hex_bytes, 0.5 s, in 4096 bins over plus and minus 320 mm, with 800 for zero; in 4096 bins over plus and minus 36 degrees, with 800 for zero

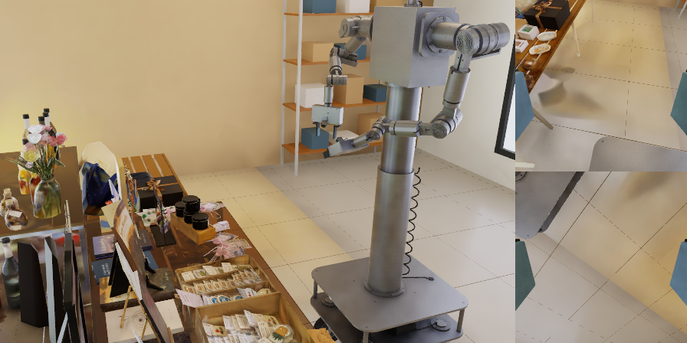R 353 678 2412, 0 100 0, -86 0 51, 82. L 339 662 2053, -44 52 73, 85 0 52, 82. Base. Camera 916, 0 34 94, 100 0 0

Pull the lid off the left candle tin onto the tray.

80080080080080080000080080080080080080000089D81386E
